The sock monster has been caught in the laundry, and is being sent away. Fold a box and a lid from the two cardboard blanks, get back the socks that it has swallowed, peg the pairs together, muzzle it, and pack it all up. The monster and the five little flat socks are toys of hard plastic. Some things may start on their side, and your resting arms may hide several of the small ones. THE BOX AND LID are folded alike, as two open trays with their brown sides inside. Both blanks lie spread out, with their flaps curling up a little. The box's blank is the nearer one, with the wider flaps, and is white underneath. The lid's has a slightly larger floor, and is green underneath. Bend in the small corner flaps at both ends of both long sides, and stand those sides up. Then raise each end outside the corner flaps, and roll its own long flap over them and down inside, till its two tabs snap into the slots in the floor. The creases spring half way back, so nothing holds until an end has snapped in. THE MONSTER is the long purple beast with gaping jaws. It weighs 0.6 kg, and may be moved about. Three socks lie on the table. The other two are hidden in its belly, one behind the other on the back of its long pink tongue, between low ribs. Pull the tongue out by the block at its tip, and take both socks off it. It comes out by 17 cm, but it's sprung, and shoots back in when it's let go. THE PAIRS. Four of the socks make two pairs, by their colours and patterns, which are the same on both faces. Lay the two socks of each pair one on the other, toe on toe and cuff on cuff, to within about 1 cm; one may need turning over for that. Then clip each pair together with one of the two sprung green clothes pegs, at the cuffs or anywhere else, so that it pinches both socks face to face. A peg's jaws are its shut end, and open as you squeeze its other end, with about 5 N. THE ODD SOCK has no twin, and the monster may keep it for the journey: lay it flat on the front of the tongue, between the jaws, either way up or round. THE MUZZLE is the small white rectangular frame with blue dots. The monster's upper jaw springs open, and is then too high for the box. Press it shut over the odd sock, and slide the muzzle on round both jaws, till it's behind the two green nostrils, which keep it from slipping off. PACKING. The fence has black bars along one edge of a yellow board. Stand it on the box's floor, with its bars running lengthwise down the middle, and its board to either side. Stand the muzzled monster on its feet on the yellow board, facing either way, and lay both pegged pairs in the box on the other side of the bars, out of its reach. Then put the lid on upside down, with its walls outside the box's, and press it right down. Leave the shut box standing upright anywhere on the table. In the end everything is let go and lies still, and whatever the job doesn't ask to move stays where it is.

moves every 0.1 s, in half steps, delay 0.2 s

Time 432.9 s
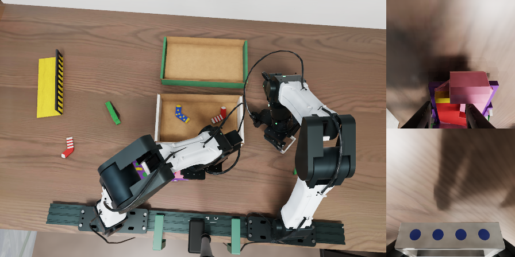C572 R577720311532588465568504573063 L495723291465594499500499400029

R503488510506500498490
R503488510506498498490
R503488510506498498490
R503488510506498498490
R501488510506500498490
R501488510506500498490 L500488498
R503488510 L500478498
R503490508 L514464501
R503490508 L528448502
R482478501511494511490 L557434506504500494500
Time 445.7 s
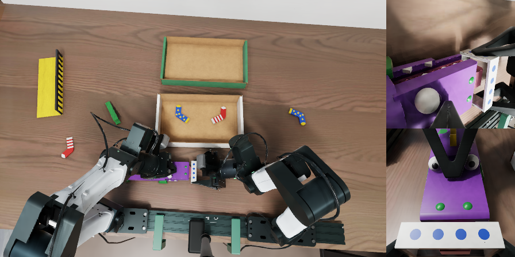C572 R502724287411545498501506600063 L489719288564577499577436503000

R495496508 L466550472490500527500
R495496508 L466550472490500527500
R495496508 L466550474492500527500
R495498508 L466550474492500527500
R496498504 L466550472492500527500
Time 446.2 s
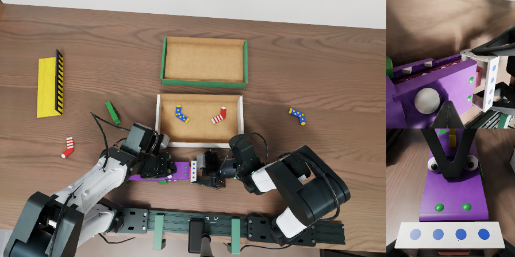C572 R502723288411545498501506600063 L489719288564577499577436503000

L466550472492500527500
L466552472490500527500
L466552470490500527500
R486500501 L466552472490500527500
R472500502 L466550472490500527500
R466502502500502498490 L466550472490500527500
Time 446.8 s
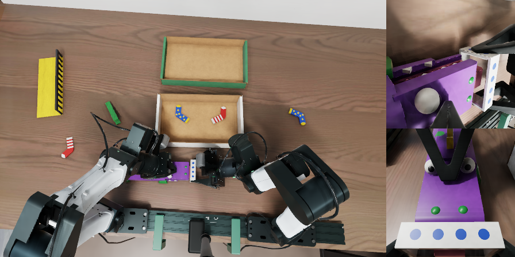C572 R501723288410544499501505600063 L489719288564577499577436503000

R462498503 L466548474492500527500
R462492505 L468548474492500525500
R470492504 L470546474492500525500
R470492504 L470546474492500525500
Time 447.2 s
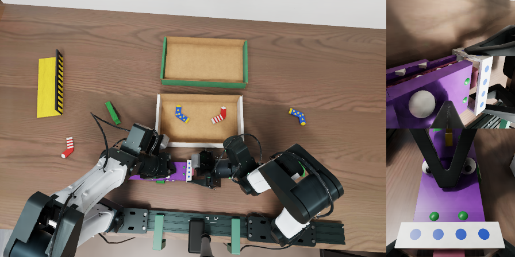C572 R498724288411546500503505600063 L489719288563578499578437503000

R470492502 L470546474490500525500
R466492502 L470546474490500525500
R466492502 L470544474490500525500
R468492502 L472542476491500523500
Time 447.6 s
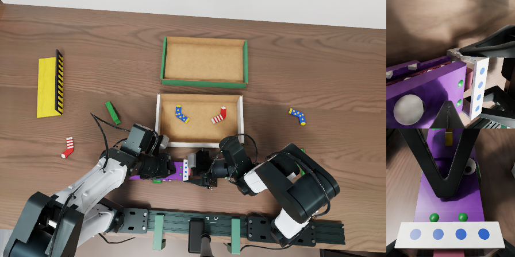C572 R496724289411546501503504600063 L489719288562578499578438503000

R474492502 L472542478491500523500
R480492501 L472544476491500523500
R482492501 L472544476491500523500
R484492501 L472544476490500523500
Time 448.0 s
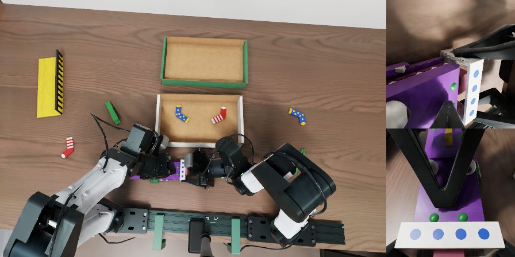C572 R493724289411546501503504600063 L489720288562578499578438503000

R484492501 L470544474490500523500
R484492501 L472544476490500523500
R484492501 L472542476491500523500
R484492501 L472542476491500523500
R490496501 L464542476491502523500
R496500500500498502490 L458542475490504523500
R498500500 L460542477491504523500
R502502500 L458540477491504523500
R508506499500500502490 L454540479491504523500
R510508499 L452540479491504523500
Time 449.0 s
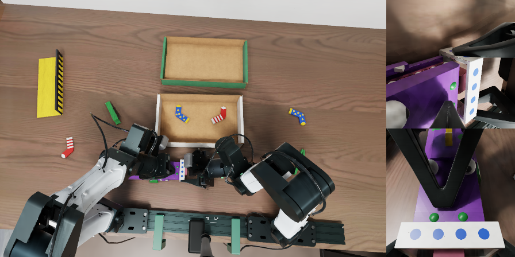C572 R493724289411546501503504600063 L488719288563578498578437502000

R510508495 L451540481494506524500
R512506495 L449540481494506526500
R512506493 L449542481494506528500
R512506493 L453544483496504528500
